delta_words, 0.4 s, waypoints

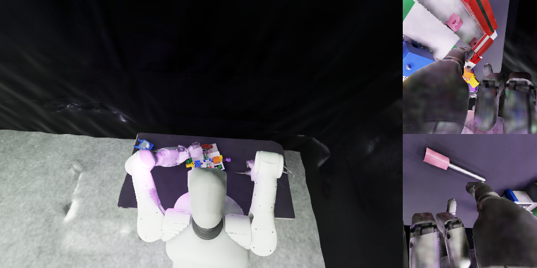R 357 1248 496, -9 99 7, -34 3 -94, 30, tips -40 -75 199, -36 -111 197, -18 -75 99, 1 -78 91, 19 -87 80. L 40 1203 615, 33 76 57, 83 -52 22, 31, tips -44 76 197, -42 115 198, -17 75 101, 3 76 93, 21 82 84. Camera 1324, 2 85 53, 100 -2 0

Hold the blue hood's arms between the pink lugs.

R right 28 down 17 near 8 tipnear 4 ccw 3 tipright 8 open 3t500500500i500500500 L right 0 open 2t500501500i500499500
